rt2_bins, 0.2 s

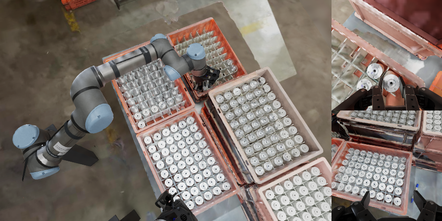R 375 -362 420, 52 2 -85, 0 -100 -2, 88. L 841 -13 105, 10 -26 -96, -94 -35 0, 35. Camera 370 -273 1265, 19 24 -95, 78 -63 0

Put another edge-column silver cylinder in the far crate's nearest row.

0 128 128 128 128 128 128 0 128 128 127 128 128 128 255
